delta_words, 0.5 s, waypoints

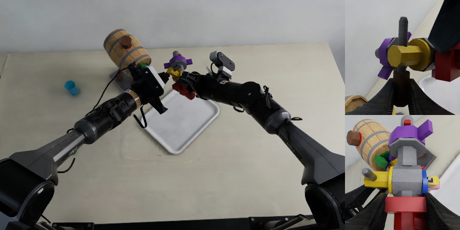R 43 618 409, -62 55 56, 68 73 3, 42. L -32 630 432, 56 36 74, 56 49 -67, 16. Camera 857, 0 90 44, 100 0 0

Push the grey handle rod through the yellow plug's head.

R left 2 down 1 tipaway 0 close 14 L right 5 up 6 away 1 tipnear 1 tipleft 1 close 15
